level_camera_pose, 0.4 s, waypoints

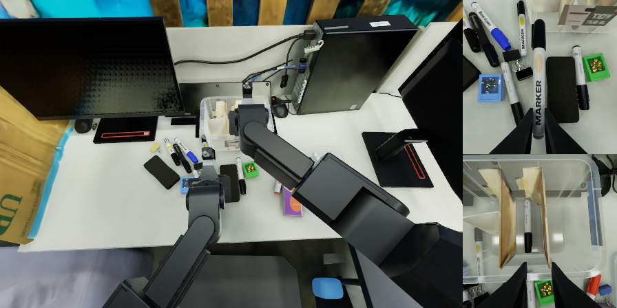R 48 506 395, 1 86 51, 100 -2 2, 28. L -51 550 224, 0 83 56, 100 -3 5, 12. Base. Camera 653, 0 86 50, 100 0 0
R512627349501586551600498502028 L487638306500583556600497505012 B500500500

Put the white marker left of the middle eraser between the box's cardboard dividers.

R522625339504582557600497497027 L488631306496584554600500506007 B500500501
